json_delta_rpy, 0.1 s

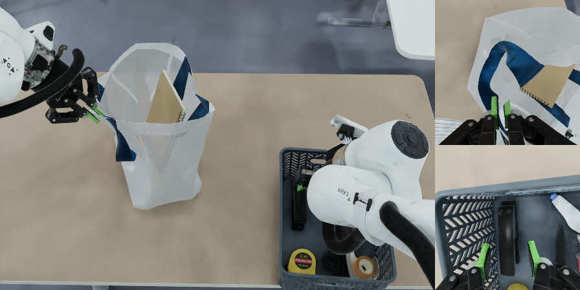R 441 -232 87, 29 28 -92, -8 -95 -31, 48. L 535 230 228, 9 -43 -90, 66 -65 38, 7. Camera -97 -26 1045, 56 0 -83, 0 -100 0

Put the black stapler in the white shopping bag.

{"right": {"position": {"x": -0.7, "y": -1.2, "z": 0.7}, "grip": 0.61}, "left": {"grip": 0.00}}
